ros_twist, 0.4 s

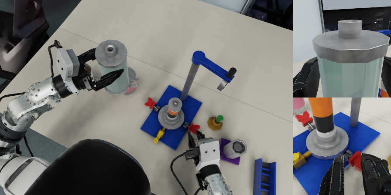R 296 -77 75, 68 64 -34, 69 -73 0, 20. L 287 172 280, 86 -50 11, -50 -86 -2, 64. Camera 92 -37 697, 34 21 -92, 52 -85 0

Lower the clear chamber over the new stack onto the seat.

right_twist: {linear: {x: -0.007, y: -0.021, z: -0.031}, angular: {x: 0.02, y: -0.02, z: -0.18}}
right_gripper: {position: 0.019}
left_twist: {linear: {x: 0.026, y: -0.139, z: 0.039}, angular: {x: 0.01, y: -0.01, z: -0.40}}
left_gripper: {position: 0.050}
